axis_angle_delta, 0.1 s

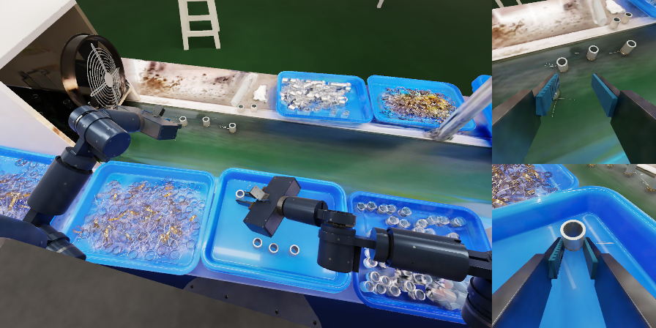R 431 95 25, 25 72 -64, 94 -34 -1, 24. L 613 388 78, 68 -16 -71, -23 -97 0, 42. Base. Head 14 57. Camera 152 21 676, 52 12 -85, 24 -97 1

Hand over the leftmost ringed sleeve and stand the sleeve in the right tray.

right position: 0.0 0.0 0.0; gripper: 1.9
left position: 2.3 1.1 -1.2; rotation: 0.03 -0.05 1.00 6.0; gripper: 4.3
base: 0.0 0.0 0.0
head: -0.1 -0.1
